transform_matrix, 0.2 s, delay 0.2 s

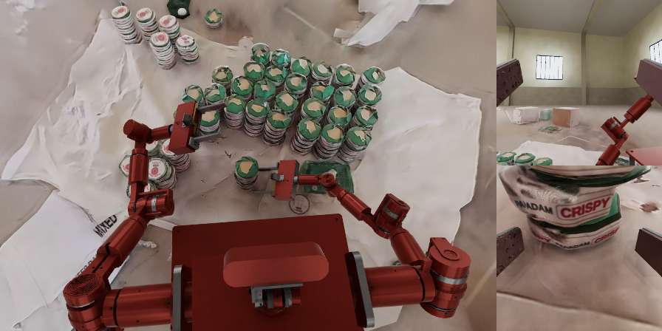R 452 -29 19, 23 85 -48, 97 -26 1, 94. L 483 94 484, -15 -85 51, -98 18 0, 94. Camera 7 39 1274, 38 -2 -92, -7 -100 -1
right matrix: 0.118 0.966 0.231 0.452 0.467 -0.259 0.845 -0.029 0.876 0.008 -0.482 0.019; gripper: 0.094
left matrix: 0.093 -0.984 -0.154 0.483 0.497 0.180 -0.849 0.094 0.863 0.002 0.506 0.484; gripper: 0.094

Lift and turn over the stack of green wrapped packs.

right matrix: 0.116 0.967 0.225 0.454 0.465 -0.253 0.849 0.006 0.878 0.006 -0.479 0.015; gripper: 0.093
left matrix: 0.093 -0.984 -0.154 0.483 0.497 0.180 -0.849 0.094 0.863 0.003 0.506 0.484
